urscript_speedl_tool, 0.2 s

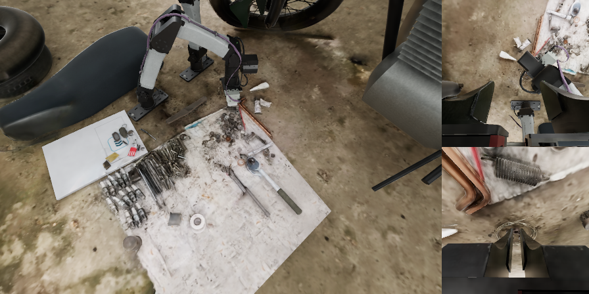R 37 749 678, -1 100 -5, -99 -2 -15, 13. L 114 410 704, 48 79 -38, -67 5 -74, 87. Camera 772, 0 89 45, 100 0 0

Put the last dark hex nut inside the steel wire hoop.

speedl(in_tool([0.001, -0.002, 0.001, 0.00, 0.00, 0.00]), a=5) # right
rq_move(255) # right
speedl(in_tool([0.000, 0.000, 0.000, 0.00, 0.00, 0.00]), a=5) # left
rq_move(0) # left
